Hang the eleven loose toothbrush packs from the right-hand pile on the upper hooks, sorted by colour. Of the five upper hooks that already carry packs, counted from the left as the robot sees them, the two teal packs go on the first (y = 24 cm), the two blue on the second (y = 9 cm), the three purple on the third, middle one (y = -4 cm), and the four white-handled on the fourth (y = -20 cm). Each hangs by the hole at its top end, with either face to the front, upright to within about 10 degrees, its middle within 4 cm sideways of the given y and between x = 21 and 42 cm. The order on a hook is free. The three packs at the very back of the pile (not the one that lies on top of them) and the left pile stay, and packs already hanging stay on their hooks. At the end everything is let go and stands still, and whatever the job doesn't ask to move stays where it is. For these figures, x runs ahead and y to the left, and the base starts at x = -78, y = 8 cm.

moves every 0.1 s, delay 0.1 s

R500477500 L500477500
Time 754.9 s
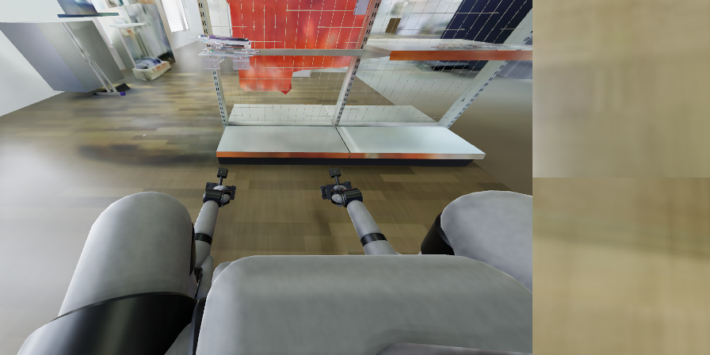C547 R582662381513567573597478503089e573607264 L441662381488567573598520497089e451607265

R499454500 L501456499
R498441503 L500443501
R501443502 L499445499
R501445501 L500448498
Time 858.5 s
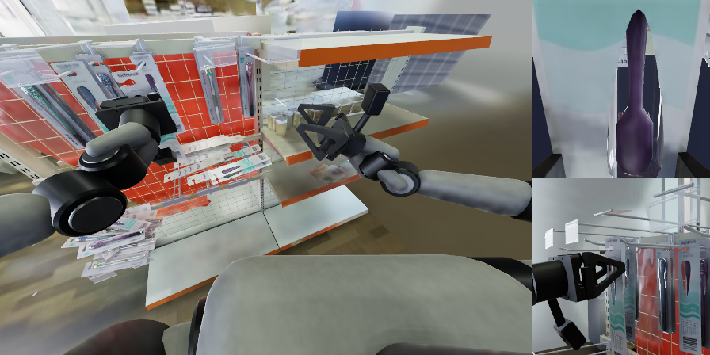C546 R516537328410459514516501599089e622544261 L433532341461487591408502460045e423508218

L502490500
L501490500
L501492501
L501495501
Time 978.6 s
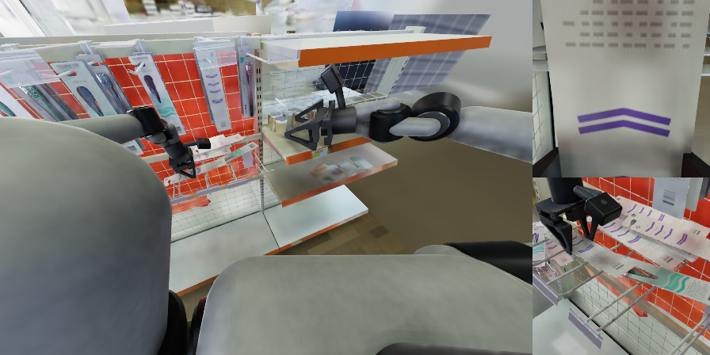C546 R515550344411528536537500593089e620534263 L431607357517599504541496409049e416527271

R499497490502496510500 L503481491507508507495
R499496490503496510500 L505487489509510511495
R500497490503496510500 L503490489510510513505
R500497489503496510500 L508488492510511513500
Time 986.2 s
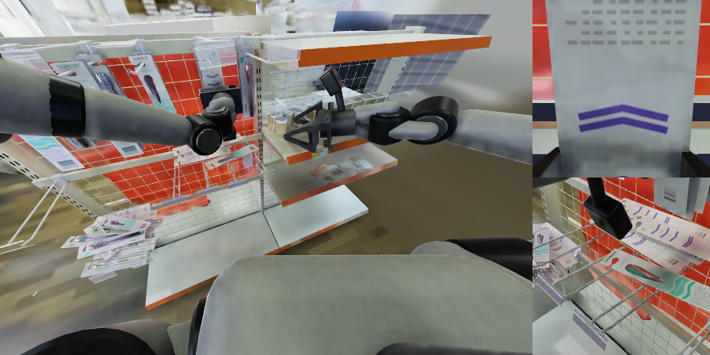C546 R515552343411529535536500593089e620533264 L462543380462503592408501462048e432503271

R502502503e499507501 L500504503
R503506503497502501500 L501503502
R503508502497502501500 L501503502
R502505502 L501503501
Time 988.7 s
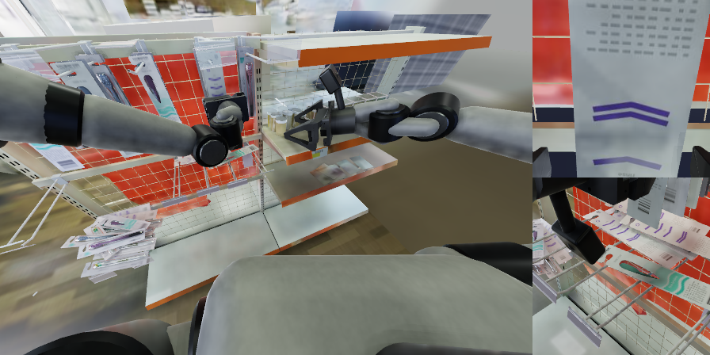C546 R515551344412531536538500593089e620534264 L467546373461507592408503460062e432502270

L505509494498499498500
L506508494
L507506494499500498500
L504505495
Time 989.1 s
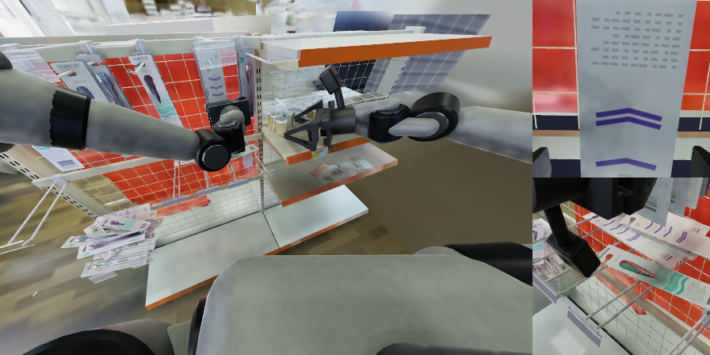C546 R515551344412531536538500593089e620534264 L468549371460509591409504459062e432503271

L502504497
L502503498
L502503498
L502503498
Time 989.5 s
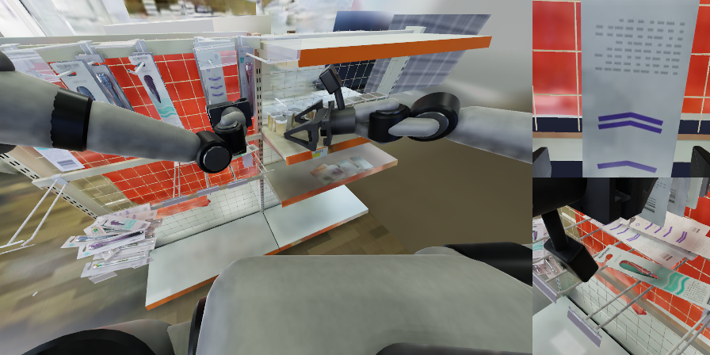C546 R515551344412531536538500593089e620534264 L468550370460510591409504459062e432503271

L501502499
hold
hold
L507513494496498495495
L513526488493495490495
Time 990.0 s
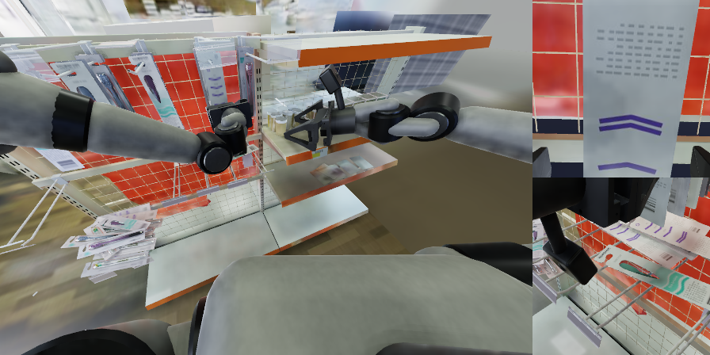C546 R515551344412531536538500593089e620534264 L469551369459511591409505458061e432503272

L514526488493495490490
L513526492494495489490
L511530493493494487490
L510538496490494486490
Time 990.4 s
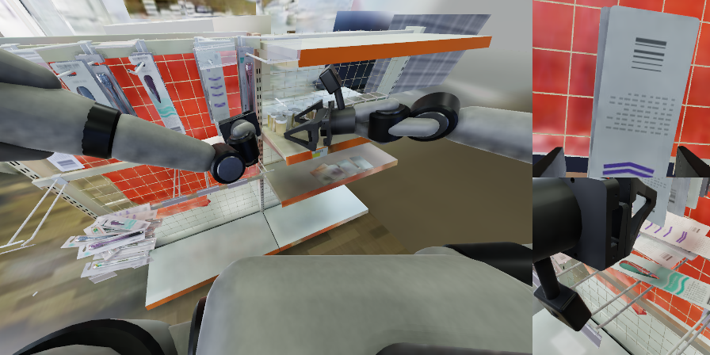C546 R515551344412531536538500593089e620534264 L473561365456526586414514451047e433507277

L507538500490494485490
L502536507490494486490e502517514
L498537512490494488490e502517513
L497523511495496492490
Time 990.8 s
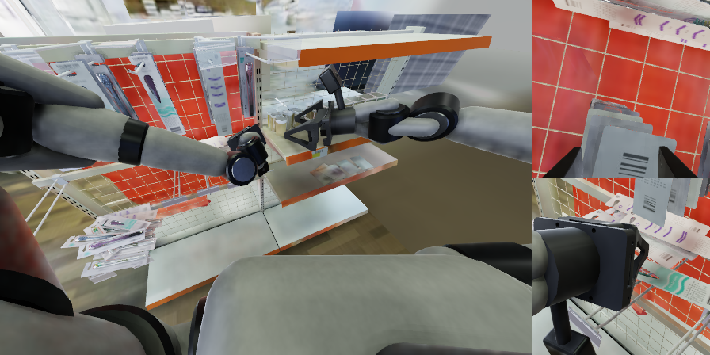C546 R515551344412531536538500593089e620534264 L476577365456547576422523441031e433514283

L498522512495497492490
L495528516492495490490
L493524516493495493490
L493527514492494493492
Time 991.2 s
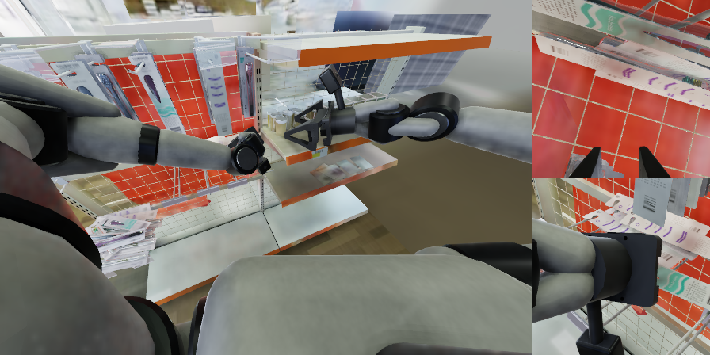C546 R515551344412531536538500593089e620534264 L474586371457558569430527434014e433521287

L496525517492493492494
L496519516495494494495
L496517512495494494495
L497514512495493494500
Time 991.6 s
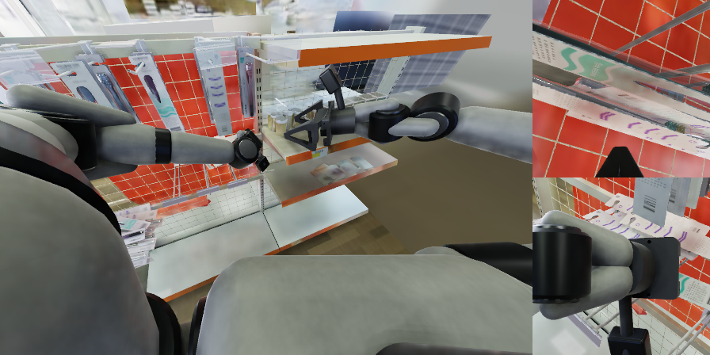C546 R515551344412531536538500593089e620534264 L471595376457568559440527425000e434527290

L497509513496492495500
L499508506497495497500
L499506505497497497505
L497504507498496497500
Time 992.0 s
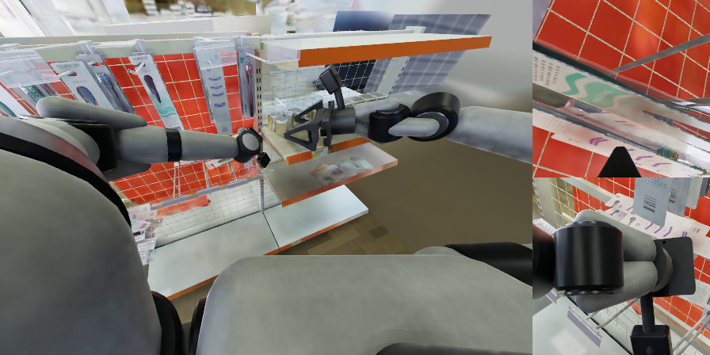C546 R515551344412531536538500593089e620534264 L471598380457573552448527419000e436531293

L495502509498495498500
L497504506498496498500
L498503506498496497500
L497503507498496497500
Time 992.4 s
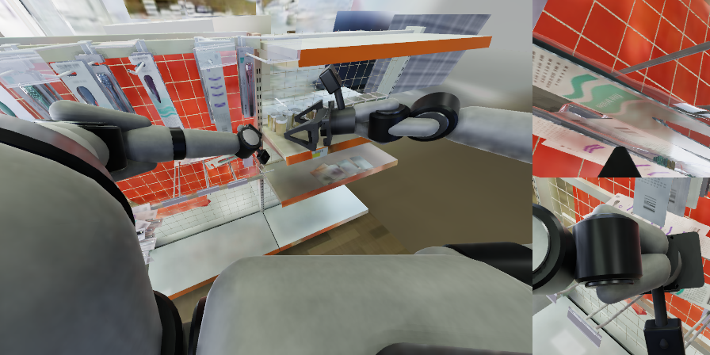C546 R515551344412531536538500593089e620534264 L470599383456576549454527416000e437533295

L497502505498497498500
L499503502
hold
hold
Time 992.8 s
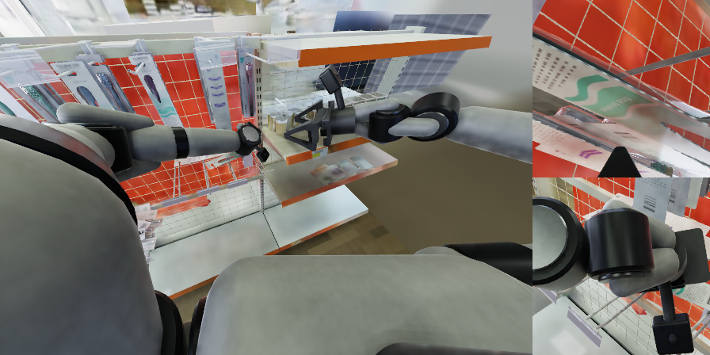C546 R515551344412531536538500593089e620534264 L469599384456577546457527414000e438534295

hold
hold
hold
hold
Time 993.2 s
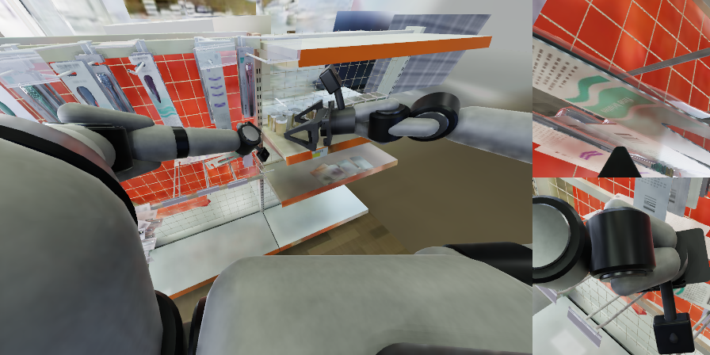C546 R515551344412531536538500593089e620534264 L469599384456577546457527414000e438534295

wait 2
L496505502
L492509504
L493507502
L497506503
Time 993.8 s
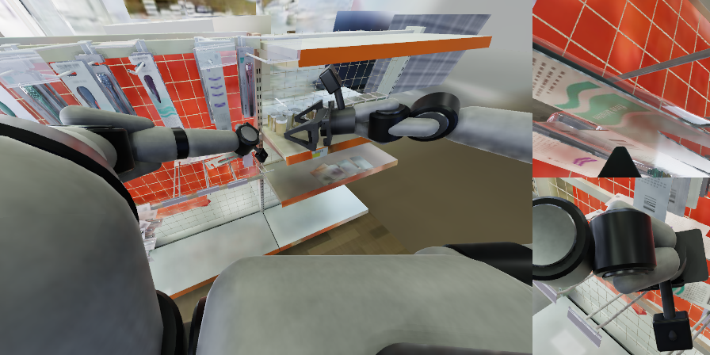C546 R515551344412531536538500593089e620534264 L467602385456578544458525413000e438535296

L499505505
L498506504
L501505502
L503502500
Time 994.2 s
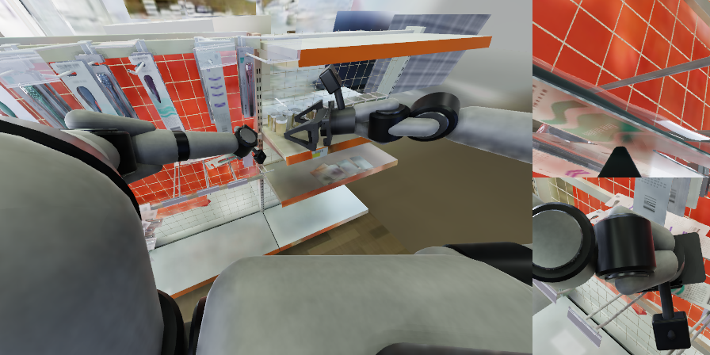C546 R515551344412531536538500593089e620534264 L466604385456578544458525413000e438536296

L503500498
L503500496
L504500494
L503500493
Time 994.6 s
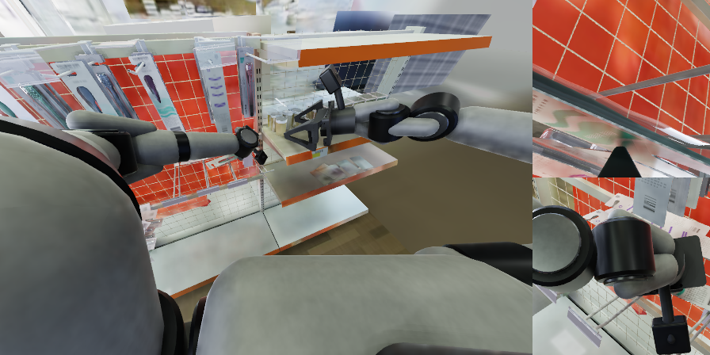C546 R515551344412531536538500593089e620534264 L467604385457579544458526413000e438536296

L502500493
L499500496
L498500498
L498500499
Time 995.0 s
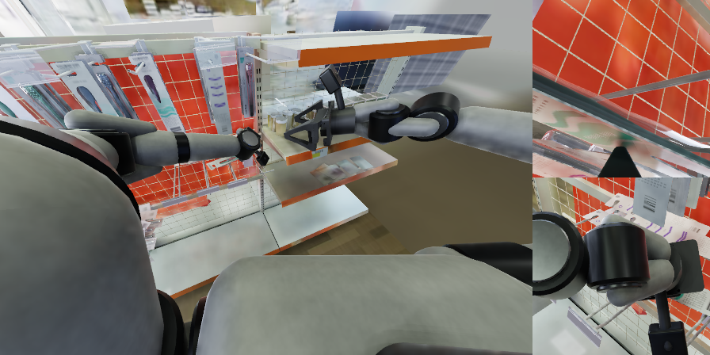C546 R515551344412531536538500593089e620534264 L469604383457578545457526414000e438536295

L498500499
L497500499
L498501499
L498501499
hold
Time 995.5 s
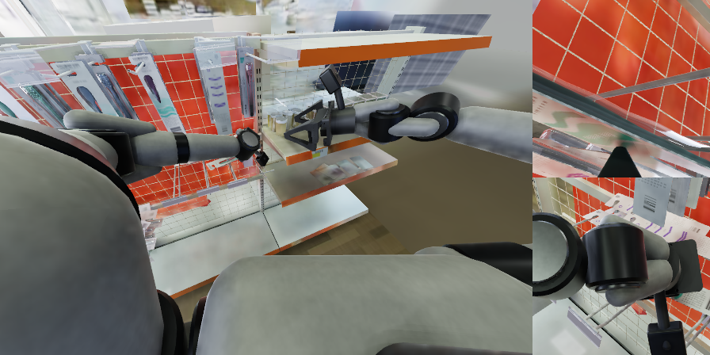C546 R515551344412531536538500593089e620534264 L468604383457578545457526414000e437536295

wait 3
L502500496
L503501493
L506501488
L507501485
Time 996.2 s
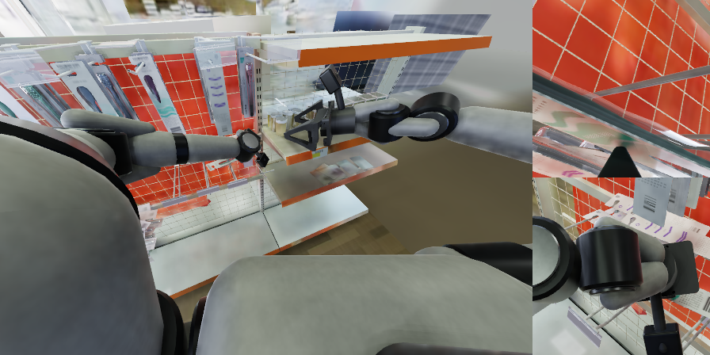C546 R515551344412531536538500593089e620534264 L469604381456578546457527414000e437535295

L509501483
L509501482
L509502482
L509502482
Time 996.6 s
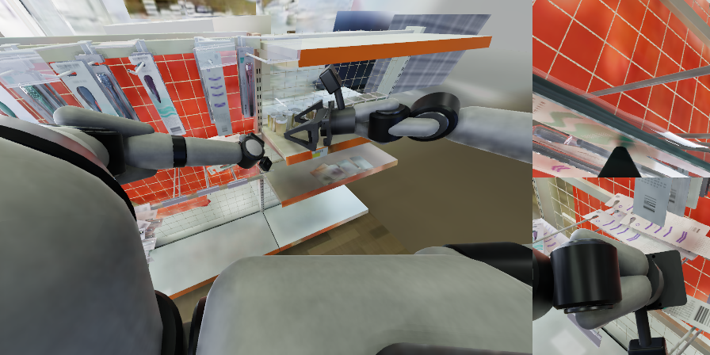C546 R515551344412531536538500593089e620534264 L472603375456577546457527414000e436534294

L505502489
L505503490
L505503488
L505503490e504494501
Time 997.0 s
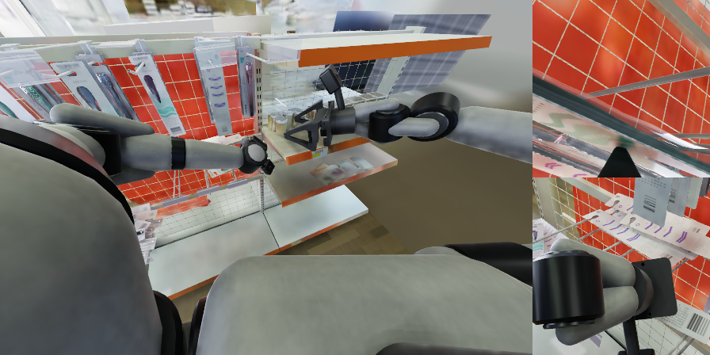C546 R515551344412531536538500593089e620534264 L474603371456577547457528414000e436533293

L503501494e504492501
L503498496
L504492497
L504488498
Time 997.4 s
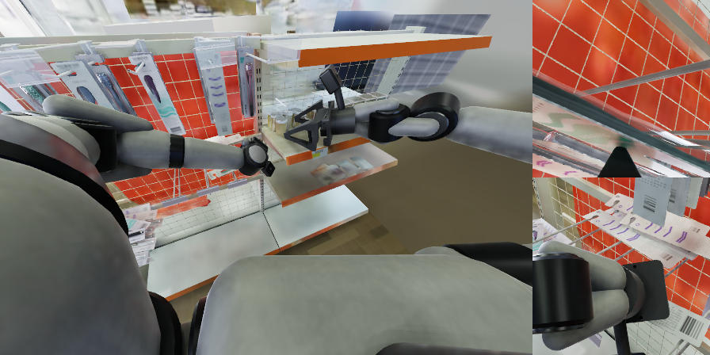C546 R515551344412531536538500593089e620534264 L474602368456577545457526414000e437530293

L503490499
L500496501
hold
L502499501
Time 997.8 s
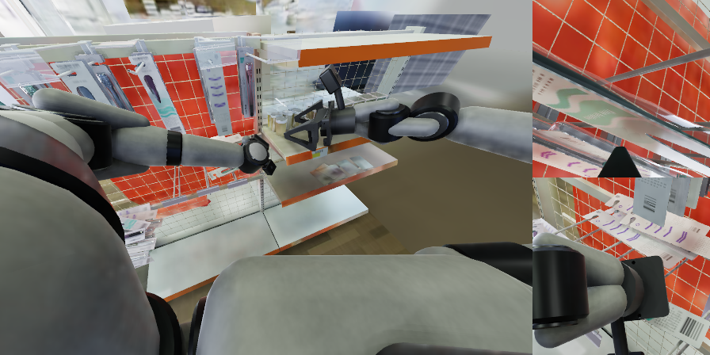C546 R515551344412531536538500593089e620534264 L474600367456578546457526414000e436528292

L502499501
L502499501
L502499501
hold
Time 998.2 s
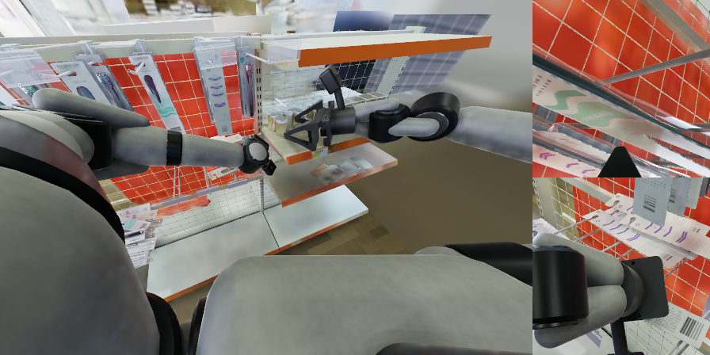C546 R515551344412531536538500593089e620534264 L474600367456578545457526414000e436528292

L502491495499500500540
L502483490497499499540
L493486493492498495540
L482494498487497491539
L477492491488495488527
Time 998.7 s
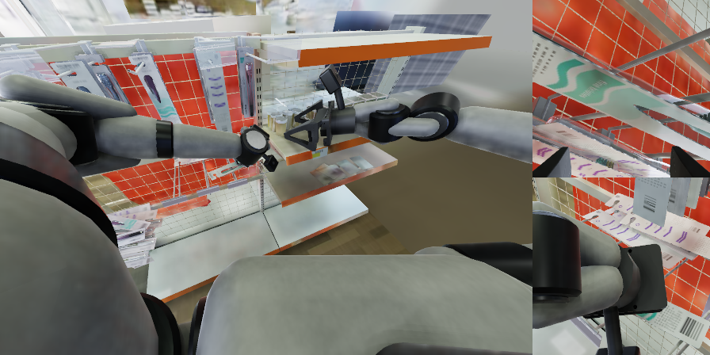C546 R515551344412531536538500593089e620534264 L475595364461584538459521411051e434524289

L481491479490494486511e478486474
L491483473494493484500e481482472
L495474474497490485500
L498474477498488487500
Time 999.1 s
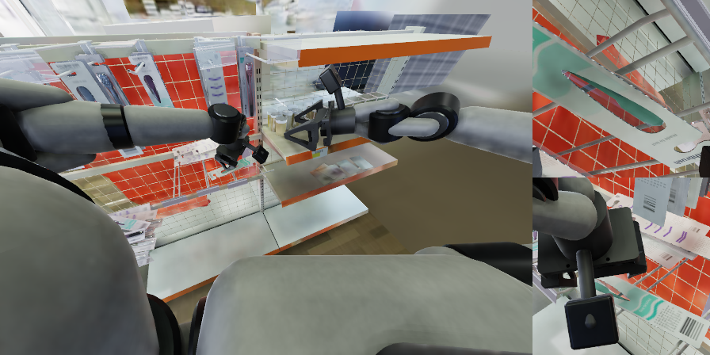C546 R515551344412531536538500593089e620534264 L469590355477595521472514405070e426520280

L499482476497486488500
L501493483495485491500
L501500490494484493500
L502510497492484494500
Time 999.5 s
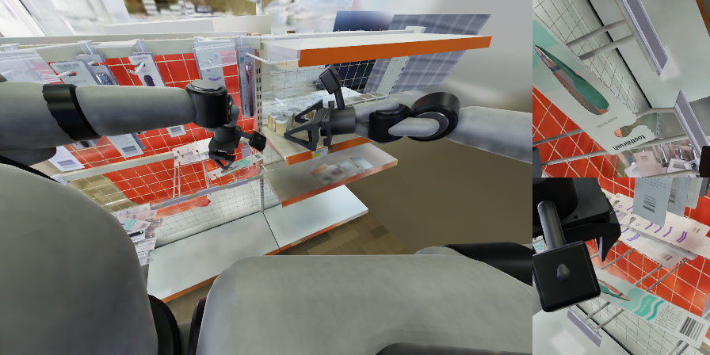C546 R515551344412531536538500593089e620534264 L470583347488598513494512401070e422516275

L503515502490484495500
L503522510490483496500
L504526515490484497500
L505529519492484497500e521515528
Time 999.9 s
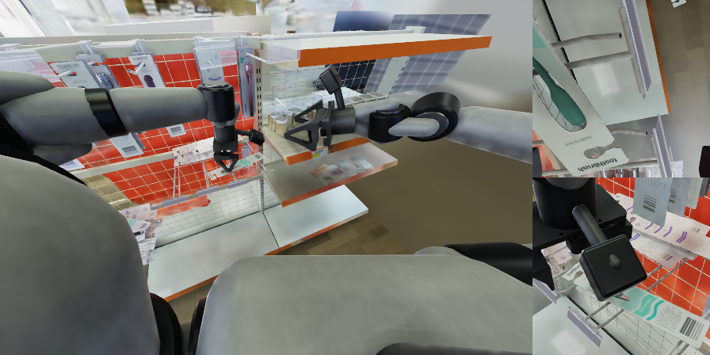C546 R515551344412531536538500593089e620534264 L469589349493600498518500402070e426521282

L505527519494485497500e521513525
L503518515497490499500
L504514514500491500500
L503514514502490500500
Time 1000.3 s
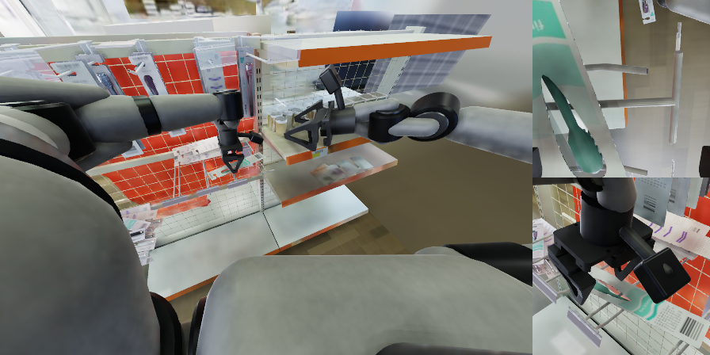C546 R515551344412531536538500593089e620534264 L470597355498599489536491407070e432526291

L502513513502491499500
L501511510502492499500
L500508508501495500500
L501506507502496500500e505502504
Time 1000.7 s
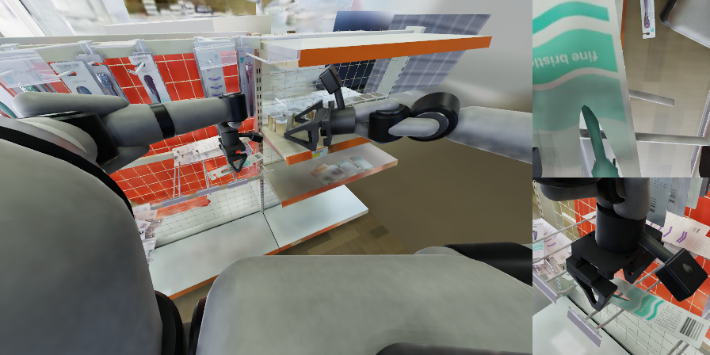C546 R515551344412531536538500593089e620534264 L471601360500600491546492412070e435530294

L501504507504495500500e504502503
L500503508505494501500
L500503509504494500500
L501505508504495500500
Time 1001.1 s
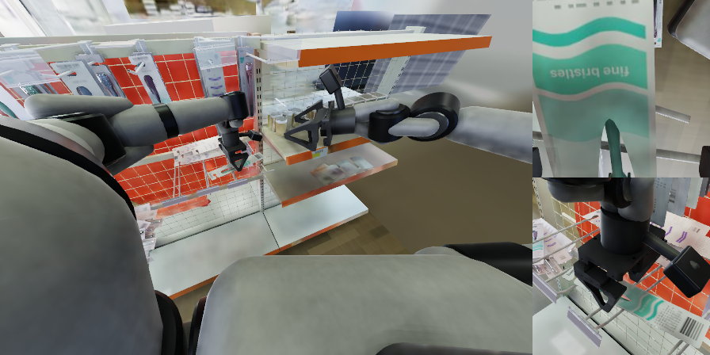C546 R515551344412531536538500593089e620534264 L471601363501600496552496415070e436531295

L500506505502496500500
L500504502
L500502501
L499502501
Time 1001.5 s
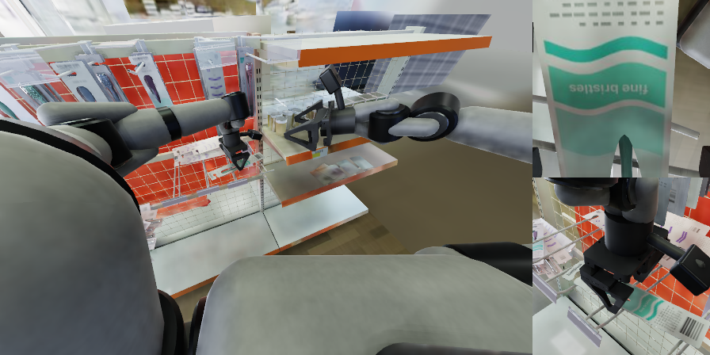C546 R515551344412531536538500593089e620534264 L472602364501600499555498417070e436534296

L499502501
L499502501
hold
hold
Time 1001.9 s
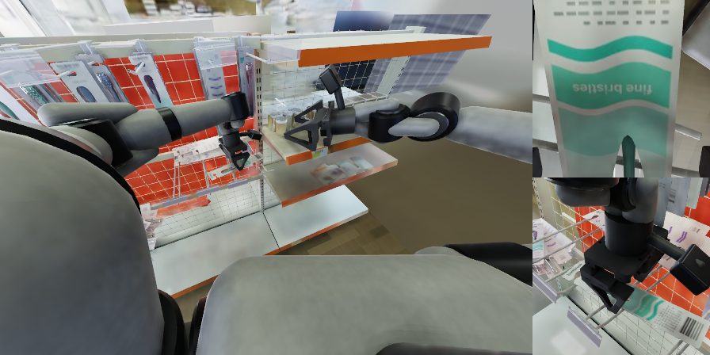C546 R515551344412531536538500593089e620534264 L471603364501600499556498417070e436534296

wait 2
L499502500500498498500
L499504501499497496500
L499508499
L498509498
L499508499
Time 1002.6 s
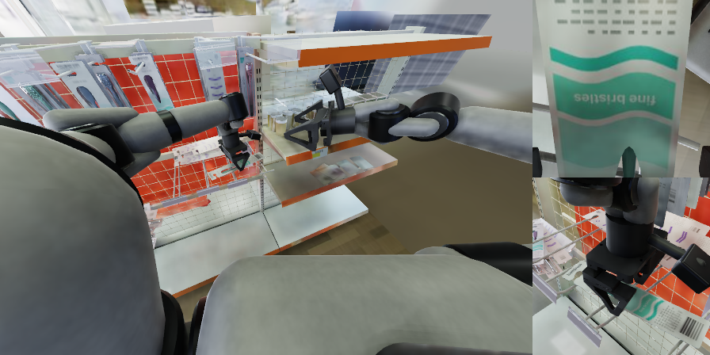C546 R515551344412531536538500593089e620534264 L472604365505600498558496419070e436536296

L500506500
L500503501e502496500
Le501495500
L499499501
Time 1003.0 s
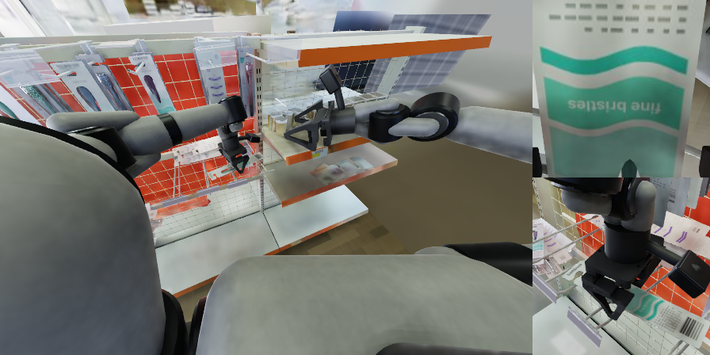C546 R515551344412531536538500593089e620534264 L471607364505600497560495420070e436537296

hold
hold
hold
hold
hold
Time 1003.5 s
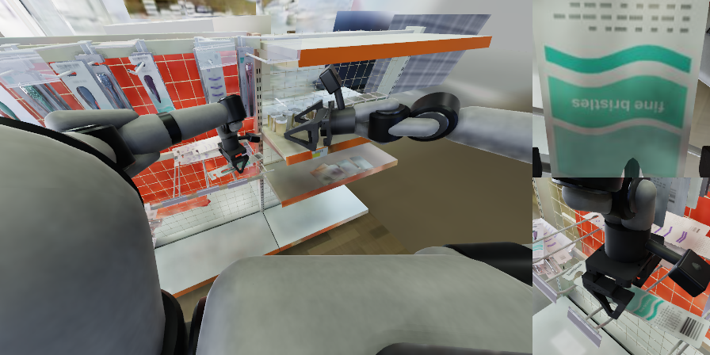C546 R515551344412531536538500593089e620534264 L471607364505600498559495420070e436536296

hold
L501500500500501501495
L501500500500501500495
L500500501500500500490
L500500500500500500490
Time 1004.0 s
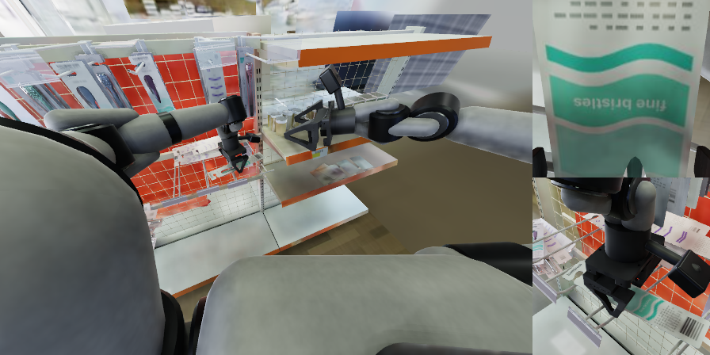C546 R515551344412531536538500593089e620534264 L471606365504600498558496419064e436536296

L500500500500500500490
L500500500500499500493
hold
hold
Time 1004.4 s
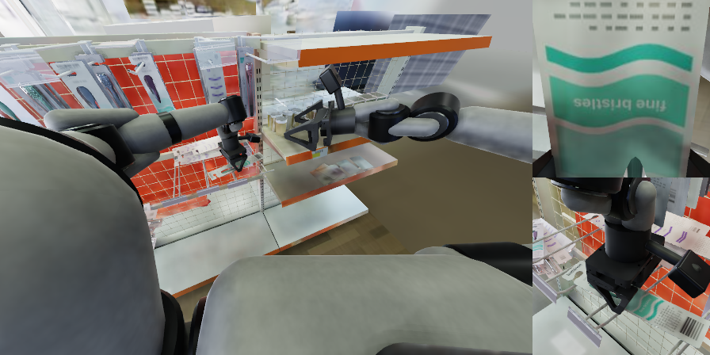C546 R515551344412531536538500593089e620534264 L471606365504600498558496419051e436536296

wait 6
R500498497501498504500 L499497497500500500495
R500495494502497508500 L498494495500500500495
R500493492503497510500 L495492489500500500494
R500494491503496510500 L490492484
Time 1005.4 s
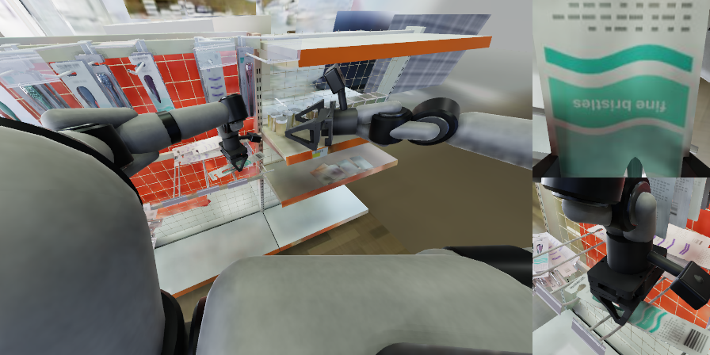C546 R515550343410524535537501593089e620536263 L472605363505600498558496418047e435535295

R500493491503496510500 L484491479500503501500
R500494491503496510500 L479490479501506503500
R499495490503496509500 L470491480502511505500e481470473
R500495492503497509500 L466491483502514505500e483467469
